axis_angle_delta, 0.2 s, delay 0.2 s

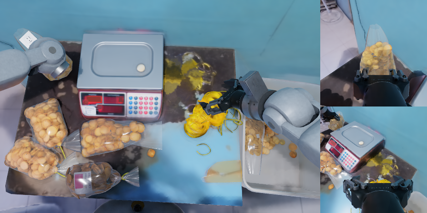R 447 -272 206, 49 38 -78, 64 -77 3, 101. L 630 286 78, 44 33 -83, 72 -68 11, 56. Camera 114 -116 992, 34 0 -94, 0 -100 0

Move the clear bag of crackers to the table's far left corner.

right position: 0.0 0.0 0.0; rotation: 0.16 -0.91 0.39 0.1; gripper: 10.2
left position: 0.2 0.1 -2.8; rotation: 0.69 0.18 -0.71 0.4; gripper: 4.6
